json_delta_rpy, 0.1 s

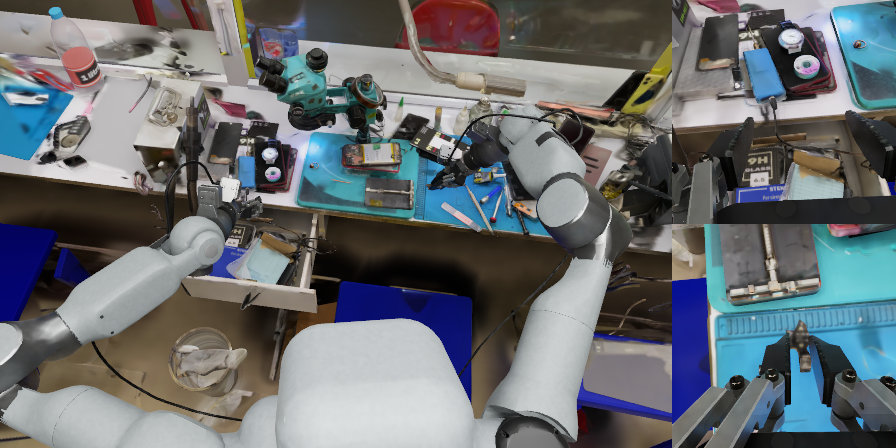R 667 -259 52, 14 45 -88, 96 -28 1, 18. L 609 216 126, 72 -15 -67, -21 -98 0, 69. Camera -38 30 1127, 49 -2 -87, -5 -100 0

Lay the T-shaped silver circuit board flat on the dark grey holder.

{"right": {"position": {"x": -2.2, "y": 11.8, "z": 2.5}, "rotation": {"roll": 0.1, "pitch": 0.1, "yaw": 0.1}, "grip": 0.00}, "left": {"grip": 0.70}}
